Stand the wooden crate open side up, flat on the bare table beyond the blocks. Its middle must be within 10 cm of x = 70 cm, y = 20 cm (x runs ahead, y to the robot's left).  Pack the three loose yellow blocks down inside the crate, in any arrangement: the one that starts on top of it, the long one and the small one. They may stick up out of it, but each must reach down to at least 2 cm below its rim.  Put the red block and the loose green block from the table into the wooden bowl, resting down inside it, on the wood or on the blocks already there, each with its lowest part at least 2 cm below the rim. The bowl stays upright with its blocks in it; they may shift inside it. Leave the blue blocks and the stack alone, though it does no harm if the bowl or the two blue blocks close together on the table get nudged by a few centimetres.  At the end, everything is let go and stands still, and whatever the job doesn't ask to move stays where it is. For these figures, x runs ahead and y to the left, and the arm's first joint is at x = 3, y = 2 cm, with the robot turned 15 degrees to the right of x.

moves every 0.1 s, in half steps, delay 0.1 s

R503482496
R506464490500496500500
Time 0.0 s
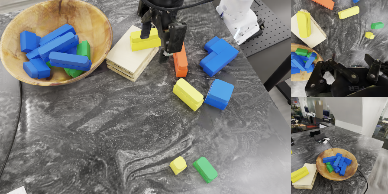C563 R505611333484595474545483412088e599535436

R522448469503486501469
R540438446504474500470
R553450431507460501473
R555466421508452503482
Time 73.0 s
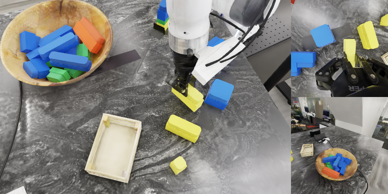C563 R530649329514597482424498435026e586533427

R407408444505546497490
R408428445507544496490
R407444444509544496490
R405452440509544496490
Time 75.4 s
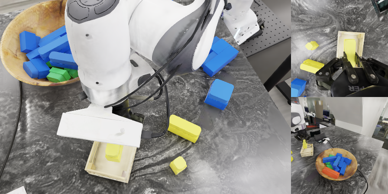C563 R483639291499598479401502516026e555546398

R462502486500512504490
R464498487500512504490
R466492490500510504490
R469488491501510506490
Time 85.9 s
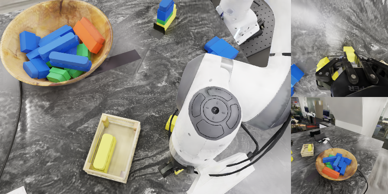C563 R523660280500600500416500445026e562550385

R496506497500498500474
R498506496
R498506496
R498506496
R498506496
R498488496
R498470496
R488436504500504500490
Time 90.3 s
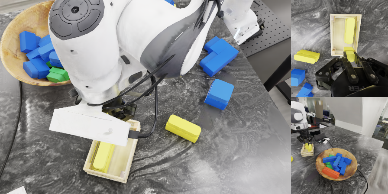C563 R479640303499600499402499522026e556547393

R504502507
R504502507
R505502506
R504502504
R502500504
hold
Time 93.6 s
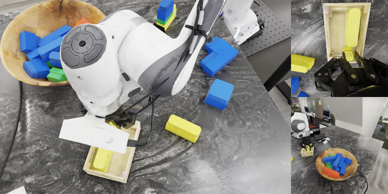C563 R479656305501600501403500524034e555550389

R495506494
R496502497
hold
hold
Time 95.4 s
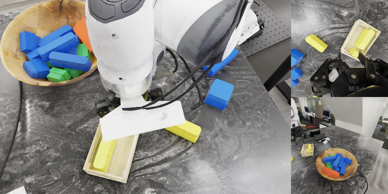C563 R494634301501600495404500473057e564542399

R590478538506442504500
R590488538506444504500
R589494536506444504500
R587504535507442505500
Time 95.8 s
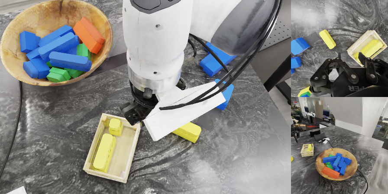C563 R507631302502600496415499447057e569539404

R583512532505442506500
R578524530505442506500
R569530526504446507500
R548524525504460507500
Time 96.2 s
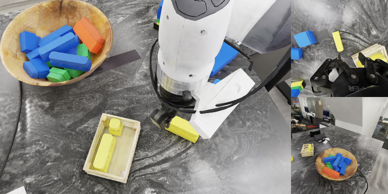C563 R519633303503600498434500425057e572537408

R532528524503470505500
R522528522503478505500
R515528521501482506500
R516526519501484506500
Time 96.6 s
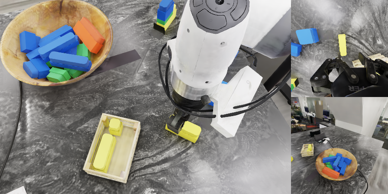C563 R525638304503600499446501416057e573537408

R513520518501488506500
R513516516503490505500
R512514514503490505500
R509514513503490505500
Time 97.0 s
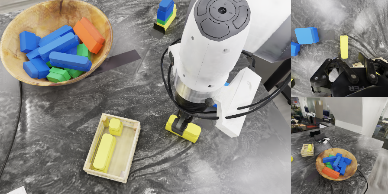C563 R527642305503600499451501413057e574537408

R509516513501490506500
R506512513501492506500
R504508512503494505500
R502504513503496505500
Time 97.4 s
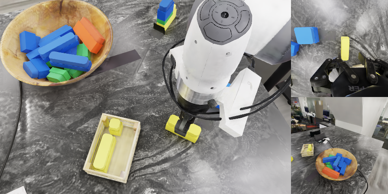C563 R528644305503600499454500411057e574537408

R501500511503498505500
R501500511503498505500
R501500511503498505500
R501500511
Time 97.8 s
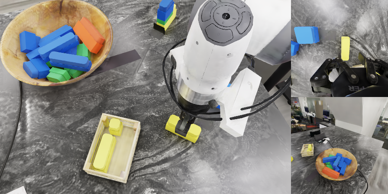C563 R528644305502600500455500411057e574537408

R500498509
R499496507
R498496505
R497496504
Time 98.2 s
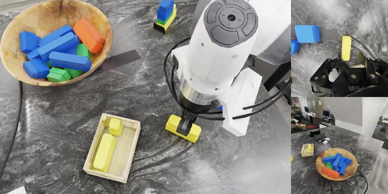C563 R528645306500600500456501410057e574537409

hold
hold
hold
hold
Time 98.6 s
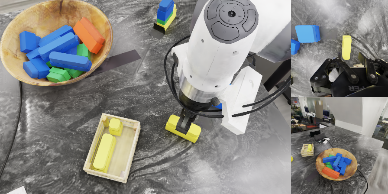C563 R528644306500600500455500411057e574536409

hold
R499532494503498501500
R497560490505498502500
R497562490505498502500
R497570490502500499500
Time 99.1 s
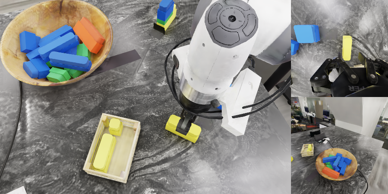C563 R528647307499600501456501410057e574537408

R496570488497500499500
R496560491
R497552495
R499538494
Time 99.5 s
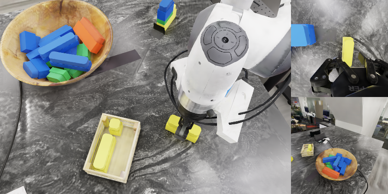C563 R528656306499600500456500410057e572538405

R499528494
R500518496
R500512500
R500508500501502497460
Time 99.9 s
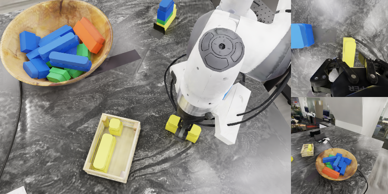C563 R528660306499600500456500410057e572539403

R499506498501502497460
R500506496499500498460
R500506496499500498460
R500506496499500498465
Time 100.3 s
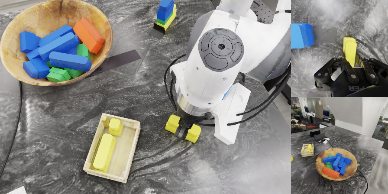C563 R528660306499600500456500410030e572539403

R501504497501500497473
R501504497501500497473
R501504497501500497473
R501504497
R501504497
R501504497
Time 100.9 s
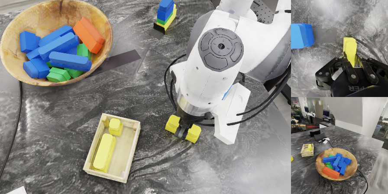C563 R528660306499600500455500411027e572539403

R501506497
R501486497
R501466497
R494436496502486499490
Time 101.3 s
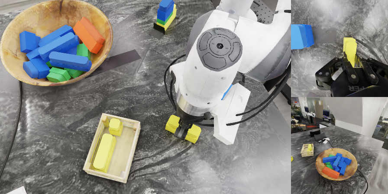C563 R528660306500600500455499411027e572539403

R487410497503474501490
R481404498501460502490
R479408502501452502490
R474420506501446502490
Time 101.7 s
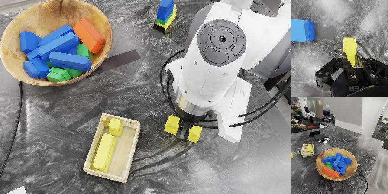C563 R526650303500600499469499405027e572538404

R472428507502444504490
R468434507504442503490
R467436505504442503490
R462438504504442503490
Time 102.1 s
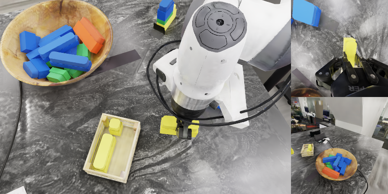C563 R523644302499600499493499400027e572538406

R460440500504442503490
R456444497504442503490
R453450495504442503490
R449454492505442502490
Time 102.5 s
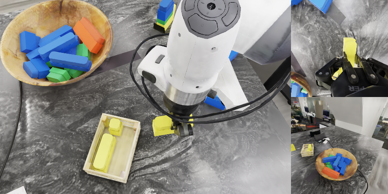C563 R517637302498600499522499402027e571538406

R446458491505442502490
R445462487504442500490
R443464484504442500490
R440468483504444500490
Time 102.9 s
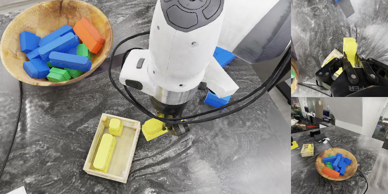C563 R510633300498600499549500413027e569539403

R437470482504444500490
R437476480504442500490
R437480480504442500490
R436488478504442498490
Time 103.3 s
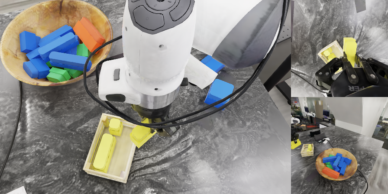C563 R501631296498600499574501433027e564542398

R437492478504442498490
R437500476504442498490
R441506476502444499490
R457502481502460499490
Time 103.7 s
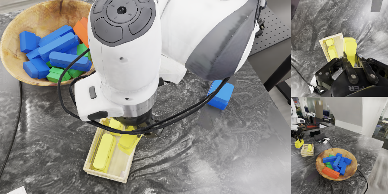C563 R493633294499600499588501453027e560546394

R468506485502470499490
R477506489502478499490
R482506491502482499490
R483504493502484499490
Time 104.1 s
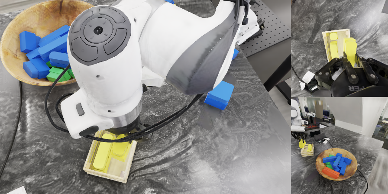C563 R489637291500600500594500467026e556549390

R484500495500486500490
R484498495500488500490
R485496496500490500490
R484496495500490500490
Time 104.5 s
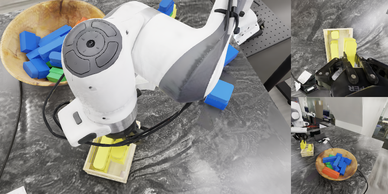C563 R487641291501600500596499474026e554552388

R486496494499492503490
R488490495499494503490
R491486496
R492482497
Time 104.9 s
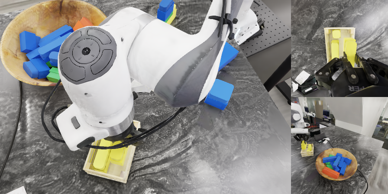C563 R486642290501600501597499476026e553553387

R492480497
R492480497
R491482500
R495488503
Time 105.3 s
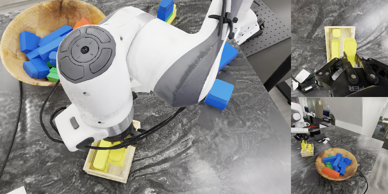C563 R486641289501600500597499476026e553553387

R496492506
R499496507
R502498508
R504498507
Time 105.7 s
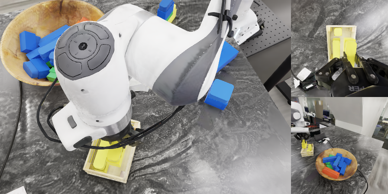C563 R485640289500600499597500477026e553553387

R504498507
R504498507
R505498506
R505500506
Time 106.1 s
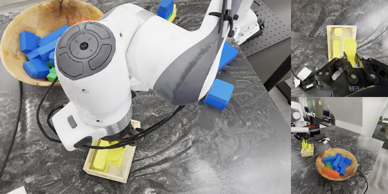C563 R484640289499600499597500477026e553553387

R504502504
R504502504
R502502504
hold
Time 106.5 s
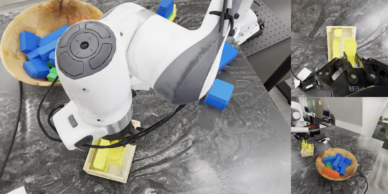C563 R485640290500600500597500477026e553552387

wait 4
R498504496
R496508493
R496522493
R496536493
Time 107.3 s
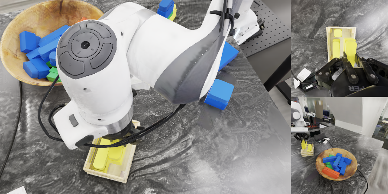C563 R485640290500600500597500477026e553552387

R496550491
R494560487
R492566484
R490568485
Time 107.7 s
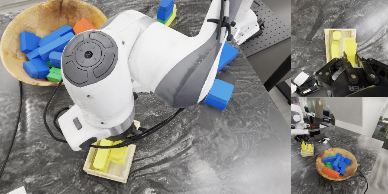C563 R486645292501600502597499477026e553553387

R490568485
R491566487
R491558487
R490548485
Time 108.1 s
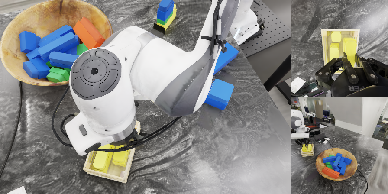C563 R486654292501600502597499477026e552554386

R490532485
R493524486
R495520485496500502514
R495518485496500502508
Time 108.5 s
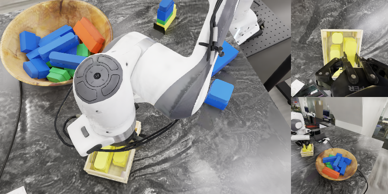C563 R486657292501600502597500477026e551555385

R494516483496500502508
R494516483
R495514485
R496510488
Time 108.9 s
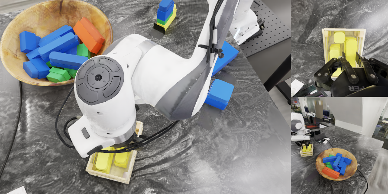C563 R486658291500600501597500478034e551555385

R496504493
R496500496
R496500496
R496500497
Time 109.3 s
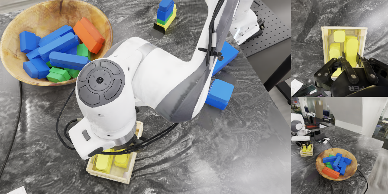C563 R486659291500600500597500478034e551555384

R496500497
R496480497
R496458497
R498424487500500500540
R503396479501500497540
R505376457503500496540
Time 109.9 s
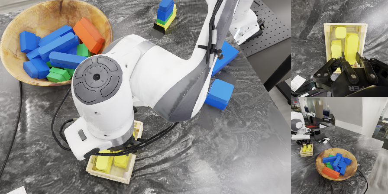C563 R484655288499600498597501477042e551556384

R505366439505500497540
R504384436505500497532
R500408437505500497522
R498452456506498499513
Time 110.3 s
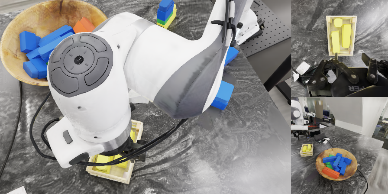C563 R485636280500600497597500477079e550558382

R498480474506498499500
R502496490506498499500
R504496500506500499500
R509492504506500499500
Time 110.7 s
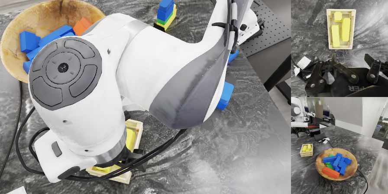C563 R483633275500600497597499477087e548562378

R510488506506498499500
R510488506
R506492504
hold
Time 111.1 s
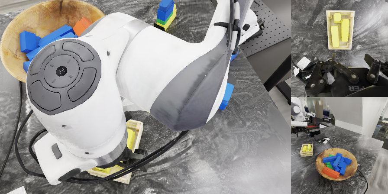C563 R484631275500600499597499477087e548563378

hold
R497504504
R496504502
hold
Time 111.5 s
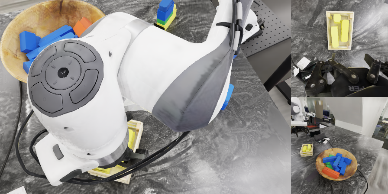C563 R484631276500600500597500478087e548563377

hold
hold
hold
hold
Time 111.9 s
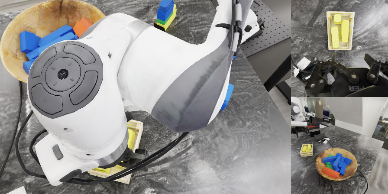C563 R484632276500600500597500477087e548563377

hold
hold
hold
hold
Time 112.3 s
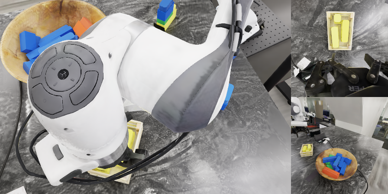C563 R484632276500600500597500477087e548563377

hold
hold
hold
hold
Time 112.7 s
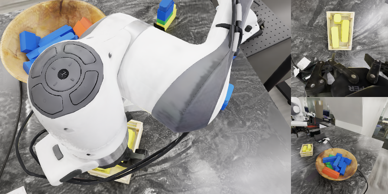C563 R484632276500600500597500477087e548563377

done
